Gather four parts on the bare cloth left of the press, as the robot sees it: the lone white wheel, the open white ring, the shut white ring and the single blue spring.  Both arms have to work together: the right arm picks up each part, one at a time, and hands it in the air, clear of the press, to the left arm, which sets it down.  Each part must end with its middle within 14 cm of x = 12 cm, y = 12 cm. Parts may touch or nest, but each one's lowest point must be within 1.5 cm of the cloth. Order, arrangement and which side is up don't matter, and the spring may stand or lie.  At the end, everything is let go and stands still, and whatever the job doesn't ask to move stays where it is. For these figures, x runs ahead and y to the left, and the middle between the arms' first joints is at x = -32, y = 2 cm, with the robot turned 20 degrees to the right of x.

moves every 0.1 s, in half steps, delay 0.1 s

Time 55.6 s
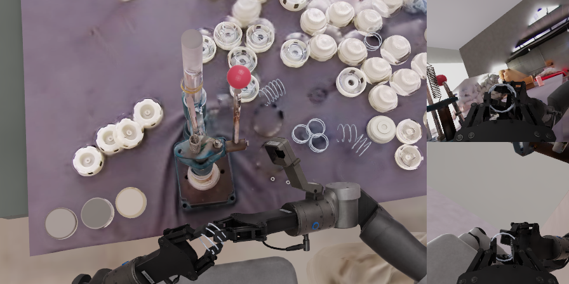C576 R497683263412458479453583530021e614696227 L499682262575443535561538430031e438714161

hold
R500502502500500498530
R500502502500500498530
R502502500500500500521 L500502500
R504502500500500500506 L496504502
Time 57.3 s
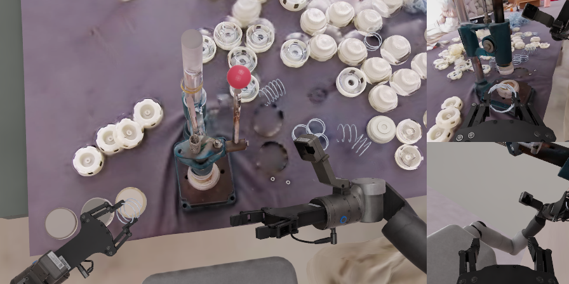C576 R510689266412458479453583530071e619692224 L460714277577509563562516423031e409697156

L392548549465488528490
L386546547465488526490
L384544543467490525490
L382542539469492525490
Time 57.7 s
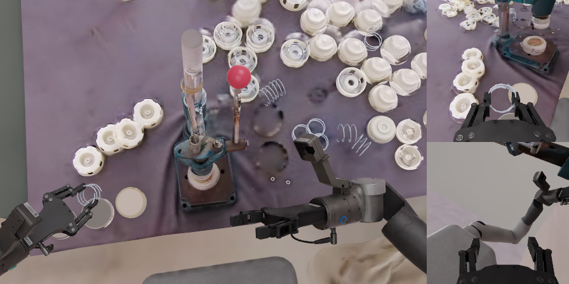C576 R510689266412458479453583530071e619692224 L438726286567541562565507425031e398690165

L398550531471492521490
L415554528475492519490e480490553
L445556520481494515490e494504542
L465552516488494509490
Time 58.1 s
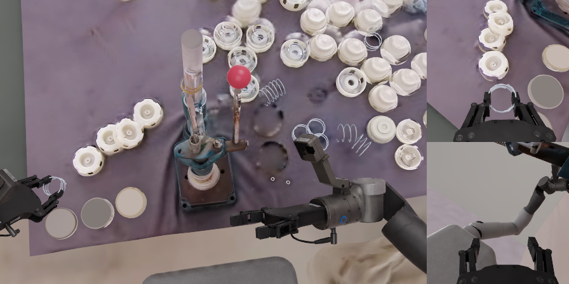C576 R510689266412458479453583530071e619692224 L419737291556563554569501427031e391685176

L484542509492498506490
L492530506494498504490
L498512504498498502522
L498504504500500500522
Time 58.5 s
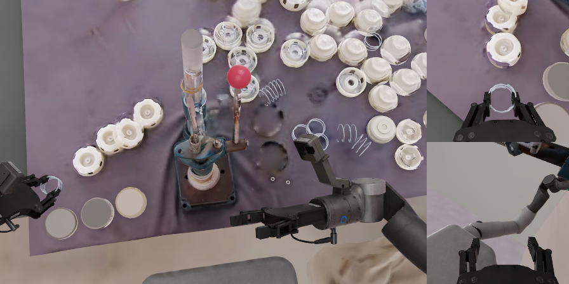C576 R510689266412458479453583530071e619692224 L416745293552568551570500429033e391687180

L498500502500500500516
hold
hold
hold
